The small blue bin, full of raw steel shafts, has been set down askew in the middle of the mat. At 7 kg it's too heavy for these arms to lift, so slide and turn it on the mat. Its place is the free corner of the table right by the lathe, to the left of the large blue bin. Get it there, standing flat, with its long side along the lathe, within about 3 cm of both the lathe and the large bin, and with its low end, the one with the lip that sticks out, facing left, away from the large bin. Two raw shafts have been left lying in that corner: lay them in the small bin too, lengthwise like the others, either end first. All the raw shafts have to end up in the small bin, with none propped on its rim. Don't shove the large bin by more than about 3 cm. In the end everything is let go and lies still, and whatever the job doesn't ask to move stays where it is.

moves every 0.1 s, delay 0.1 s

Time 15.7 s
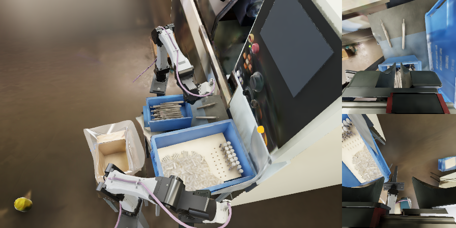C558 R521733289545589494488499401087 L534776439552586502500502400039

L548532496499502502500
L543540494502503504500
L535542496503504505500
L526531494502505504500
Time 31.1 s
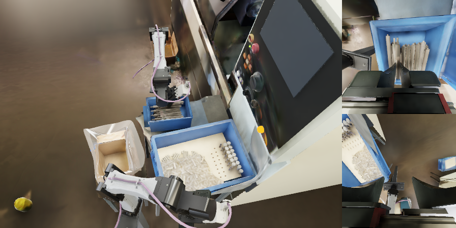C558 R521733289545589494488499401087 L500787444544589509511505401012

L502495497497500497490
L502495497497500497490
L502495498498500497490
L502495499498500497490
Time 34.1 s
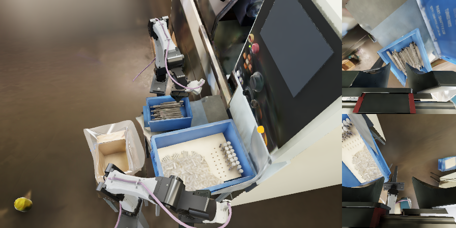C558 R521733289545589494488499401087 L515771445530594482452499412046

L519507504510570513500
L519505500508568512500
L518502498505565510500
L512514497502552508500
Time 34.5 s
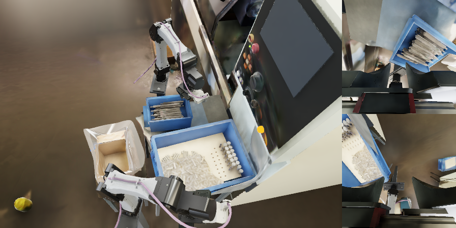C558 R521733289545589494488499401087 L522774449507599485411499454046

L508528495500540506500
L501544495499526505488
L495556499500515505488
L491555502502508506493
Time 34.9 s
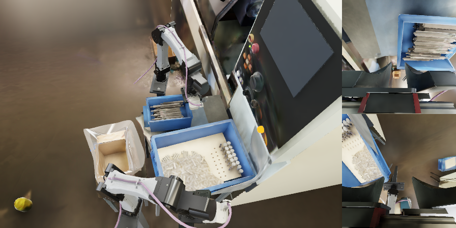C558 R521733289545589494488499401087 L525782448502599483402499482038

L490549501502505506500
L492539497501504506500
L494532495501503506500
L494521496501503506500
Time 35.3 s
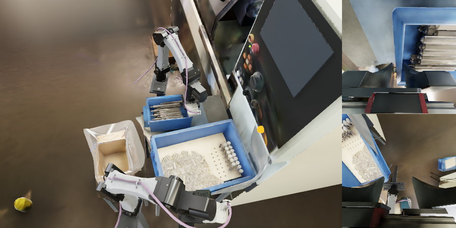C558 R521733289545589494488499401087 L526797447501599484401499485034

L493514498500502506500
L492509499500502505500
L492508499500503505500
L492508499500502505500
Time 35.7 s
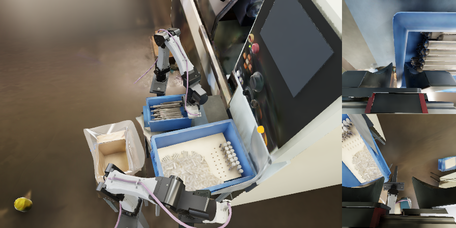C558 R521733289545589494488499401087 L526798447500599485401498485034

L492508499500502505500
L494507499500502504500
L495505499500502503500
L496503500500501503500
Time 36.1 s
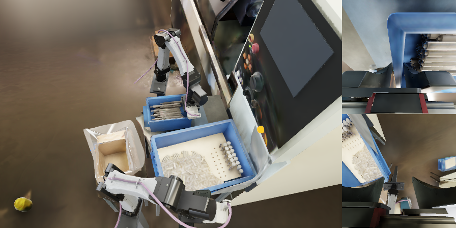C558 R521733289545589494488499401087 L525800447498599485401496486034

L497502500
L498501500
L498501500
hold
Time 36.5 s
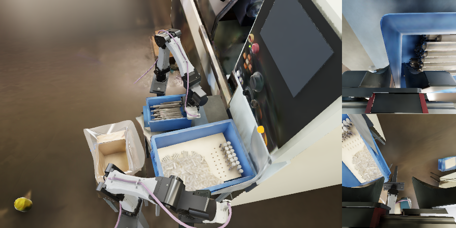C558 R521733289545589494488499401087 L524800447496599485401494487034

hold
hold
hold
L499500501500500500466
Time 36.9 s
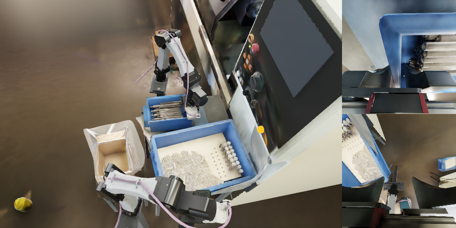C558 R521733289545589494488499401087 L524800447496599485401494487034

L499498501500500500466
L501497500500500499486
L501497500500500499491
L501497499500500499490
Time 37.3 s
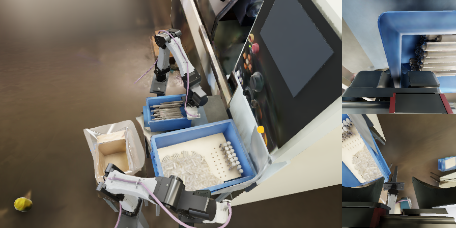C558 R521733289545589494488499401087 L524801447495599485401493487010

L501497499500500499490
L514494504502507496490
L526492510504514492490
L538489513506521489490
L551489515506528485490
L564489515506533481490
L576488516506536477488
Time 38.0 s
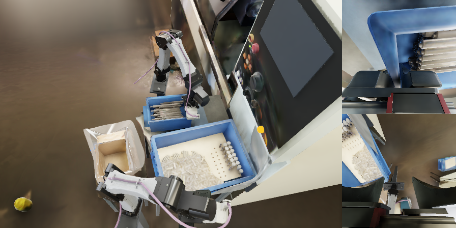C558 R521733289545589494488499401087 L523800447488598485401487496014

L573488517507532476486
L578488513507533476485
L572488513507529476485
L578486509506533476486
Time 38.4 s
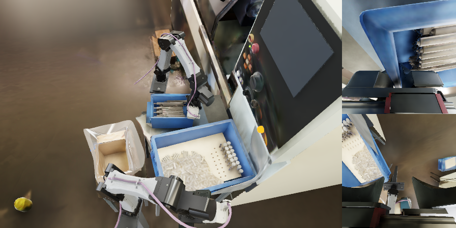C558 R521733289545589494488499401087 L529800447485598485401487510015

L572484509506528476490
L579482504505533476490
L573481506504529476490
L580479501503533476490
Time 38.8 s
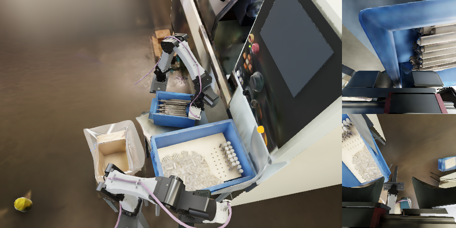C558 R521733289545589494488499401087 L535800445483598487404486524016

L574478503503529476490
L569478504502526475490
L572477500501528475490
L569479501501526476490
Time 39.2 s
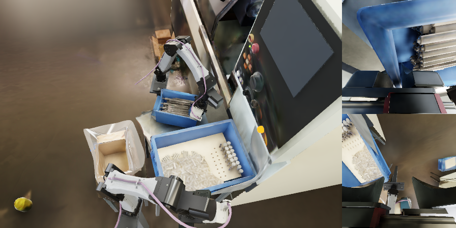C558 R521733289545589494488499401087 L539800444481598489407486533017

L577478495501532475490
L573479498500528475490
L570478499500526475490
L570476498499526475490
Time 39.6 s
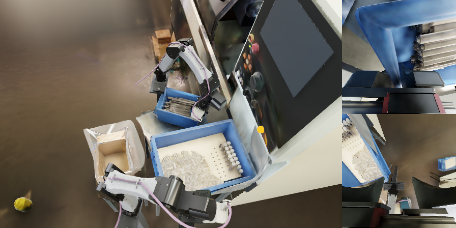C558 R521733289545589494488499401087 L543800442480598491411486543017

L572476495499528476490
L571475496499527475490
L569476498498524475490
L563475499498521476490
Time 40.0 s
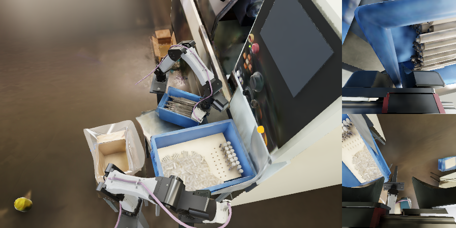C558 R521733289545589494488499401087 L545800440479597492414485549018

L560474499498519478490
L549476499498512481490
L538477500498504485490
L532467501497499484523
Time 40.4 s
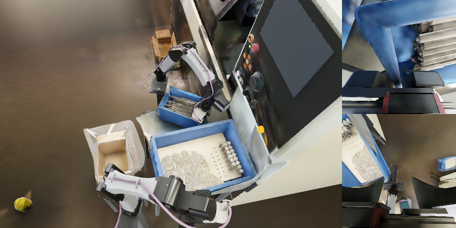C558 R521733289545589494488499401087 L545800440478597493415484550018

L526458500495495484523
L524437500492493480519
L516420499489491479500
L513411498488491478500
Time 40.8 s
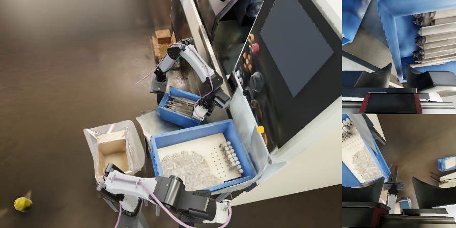C558 R521733289545589494488499401087 L549789440489599488412496547040

L509410499489490478500
L494435505494490485500
L480459512498490492500
L471476517501490498500
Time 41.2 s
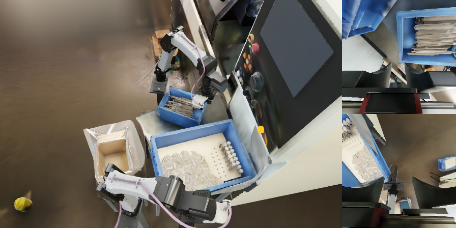C558 R521733289545589494488499401087 L546770440503598480409511541040

L479484516501492499500
L477486517501491500500
L473487518501491500500
L467486519501491501500
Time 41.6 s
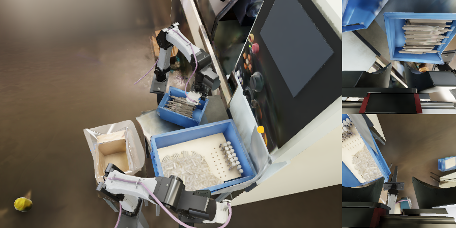C558 R521733289545589494488499401087 L536768445499599484407505535040

L475484515500492500500
L480485513499493500500
L482489512499493500500
L481490511500494500500
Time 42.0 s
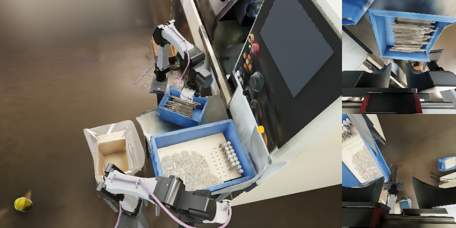C558 R521733289545589494488499401087 L529766448497599485405501531040

L484489510499495500500
L488488508499495499500
L490488508498496499500
L491488507498496498500
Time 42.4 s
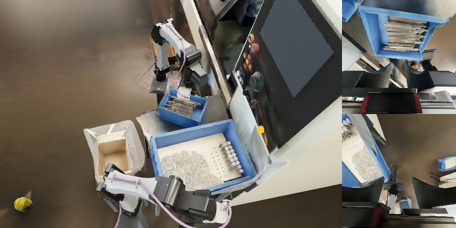C558 R521733289545589494488499401087 L523765451494599487404498527040

L492487507498497498500
L492487507499497498500
L493488507499497499500
L496487505498497498500
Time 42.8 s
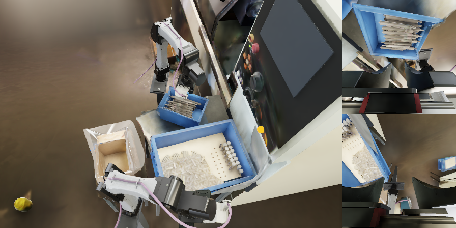C558 R521733289545589494488499401087 L520764452493599488403496526040

L499488503497498497500
L501486501496498496500
L502485501497499496500
L502484501497499496500
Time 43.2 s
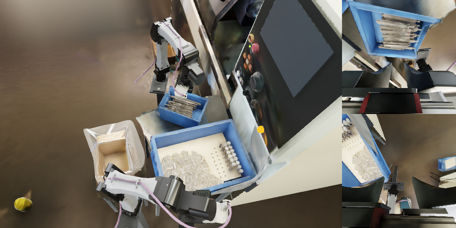C558 R521733289545589494488499401087 L518763453491599489403494524040

L500500500500500500500
L500500500
hold
L501499502
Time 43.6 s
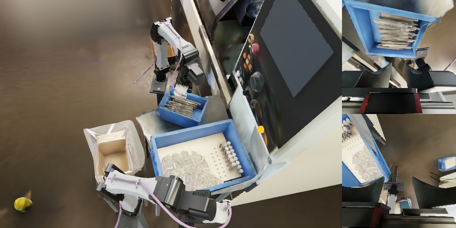C558 R521733289545589494488499401087 L517764454490599490403493525040

L502498501
L502498501
L502498501
L502498501
L502498501
L502498501
L502498501
L502498501
L502498501
L502498501
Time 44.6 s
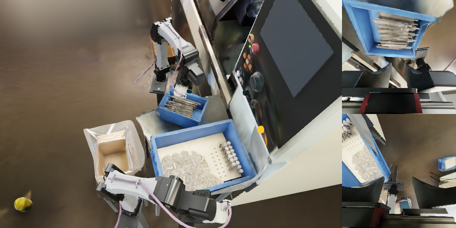C558 R521733289545589494488499401087 L518764454490599490403493525040

L501498501
L501498500
hold
hold
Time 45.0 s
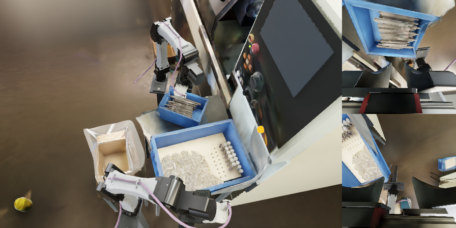C558 R521733289545589494488499401087 L518763454491599490403494525040

hold
L486509508501499500466
L471518516502498499466
L452531523504496498483
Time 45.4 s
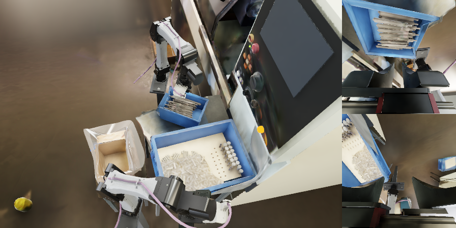C558 R521733289545589494488499401087 L515765455492599490403494525013

L443539525505494497500
L440545529507491497500
L442546532508488496500
L460542526506487497500
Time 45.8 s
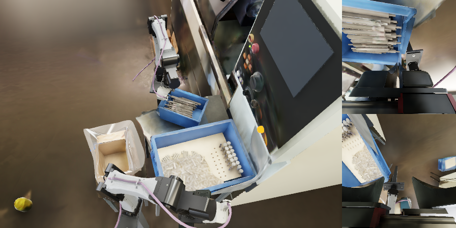C558 R521733289545589494488499401087 L493780464496600494404497527002

L476538518505487497500
L491534509503490498500
L498532505503494498500
L508523499503496499500
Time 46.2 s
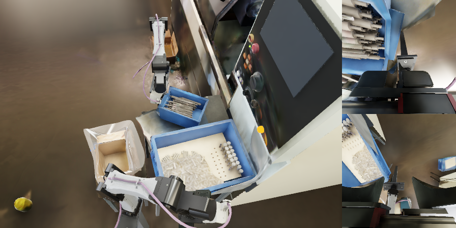C558 R521733289545589494488499401087 L487791468498600495402499518002

L515516496504498499500
L523509492504499499500
L530504490503501499500
L533498486502503500500
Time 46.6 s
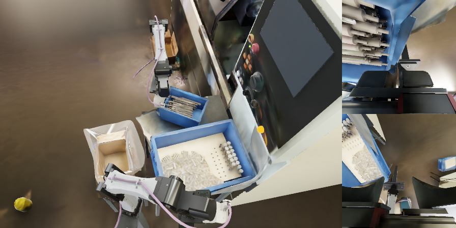C558 R521733289545589494488499401087 L492796467498600498401498513002

L536494481500504499500
L529494483500505499500
L523494487499505499500
L507485494499505498500
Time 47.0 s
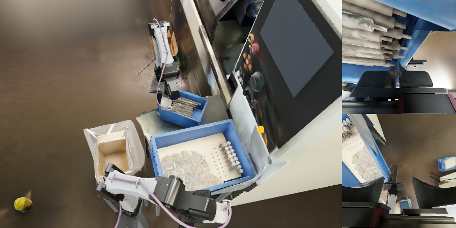C558 R521733289545589494488499401087 L499796463497600498401497513002

L495476500500504498500
L493468494499497498540
L496464484497489498540
L496468471497471498526
